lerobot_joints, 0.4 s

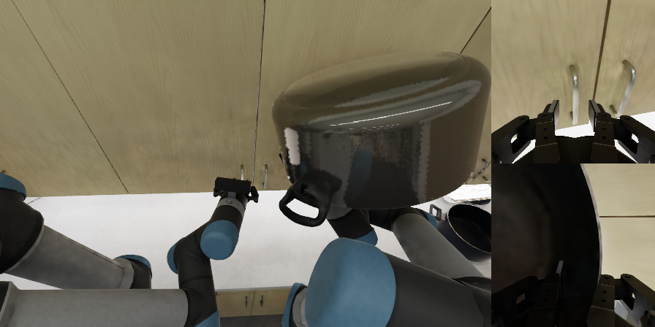R joints -206 -99 136 -287 -42 -204, 324 -96 725, 52 57 64, 41 48 -77, 17. L joints -257 -102 145 -172 -35 -46, 410 15 448, 88 -17 -45, -18 -98 1, 36. Camera -61 19 1074, 67 -3 -75, -2 -100 2
{"right_j1.pos": -205.7, "right_j2.pos": -99.4, "right_j3.pos": 135.6, "right_j4.pos": -287.1, "right_j5.pos": -42.3, "right_j6.pos": -204.1, "right_grip.pos": 20, "left_j1.pos": -257.1, "left_j2.pos": -102.4, "left_j3.pos": 145.2, "left_j4.pos": -171.7, "left_j5.pos": -34.9, "left_j6.pos": -45.6, "left_grip.pos": 43}

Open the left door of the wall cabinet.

{"right_j1.pos": -205.7, "right_j2.pos": -99.4, "right_j3.pos": 135.6, "right_j4.pos": -287.1, "right_j5.pos": -42.3, "right_j6.pos": -204.1, "right_grip.pos": 0, "left_j1.pos": -255.7, "left_j2.pos": -99.7, "left_j3.pos": 144.5, "left_j4.pos": -175.7, "left_j5.pos": -35.6, "left_j6.pos": -43.5, "left_grip.pos": 26}
